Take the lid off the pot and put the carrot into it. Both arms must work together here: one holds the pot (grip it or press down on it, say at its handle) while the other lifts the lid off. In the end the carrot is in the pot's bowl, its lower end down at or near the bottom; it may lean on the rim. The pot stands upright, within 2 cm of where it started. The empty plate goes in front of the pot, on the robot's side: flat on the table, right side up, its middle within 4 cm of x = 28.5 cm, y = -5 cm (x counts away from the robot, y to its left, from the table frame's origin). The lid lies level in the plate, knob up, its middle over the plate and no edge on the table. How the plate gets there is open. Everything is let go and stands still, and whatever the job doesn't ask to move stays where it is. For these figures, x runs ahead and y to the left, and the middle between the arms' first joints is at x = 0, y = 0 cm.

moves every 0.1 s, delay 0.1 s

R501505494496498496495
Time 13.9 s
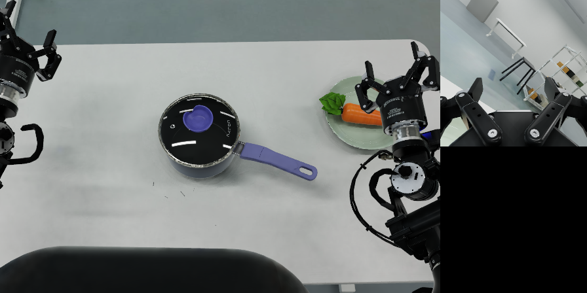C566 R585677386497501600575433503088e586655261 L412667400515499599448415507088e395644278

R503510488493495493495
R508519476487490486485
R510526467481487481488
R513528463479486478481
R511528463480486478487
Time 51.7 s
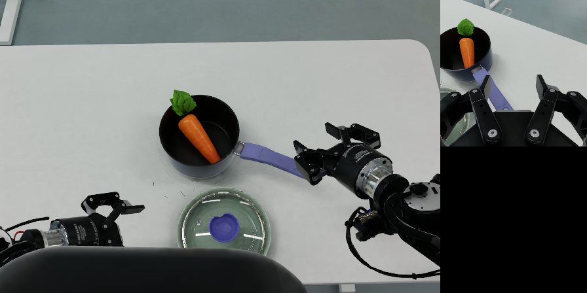C566 R542684341458560568586502552067e607615256 L473688298572564526466500594083e372619264

hold
hold
hold
hold
hold
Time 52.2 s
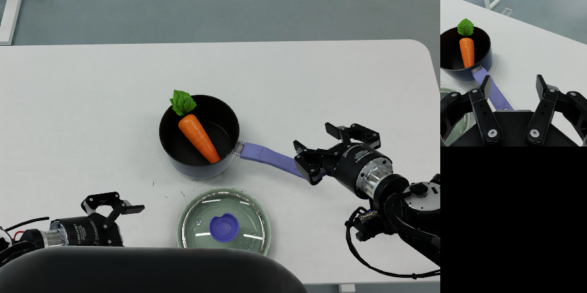C566 R542684341458560568586502552067e607615256 L473688298572564526466500594083e372619264

done
